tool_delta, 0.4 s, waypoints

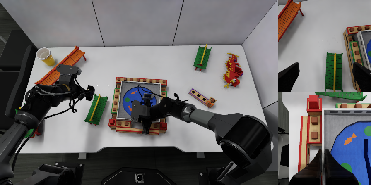R -24 764 225, -56 83 4, 7 0 100, 3. L -248 649 320, 10 86 51, 98 0 -19, 98. Camera 852, -2 91 42, 100 2 0

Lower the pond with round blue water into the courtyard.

R489501516500498500497 L502500499500501500501
